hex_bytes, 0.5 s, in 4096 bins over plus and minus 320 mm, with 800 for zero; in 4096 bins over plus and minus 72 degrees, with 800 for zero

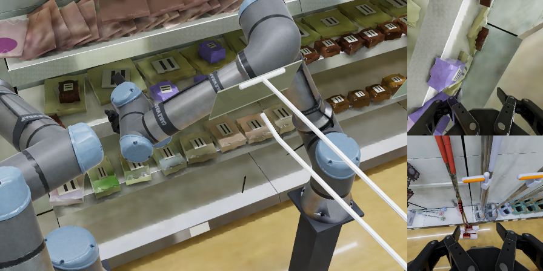R -202 752 278, 19 87 -45, -92 0 -39, 87. L -244 962 1250, -41 14 90, -46 -89 -7, 88. Camera 1080, 0 69 73, 100 0 0

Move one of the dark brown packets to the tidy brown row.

8008008008008008000078047FD8017FF7FEDAF000
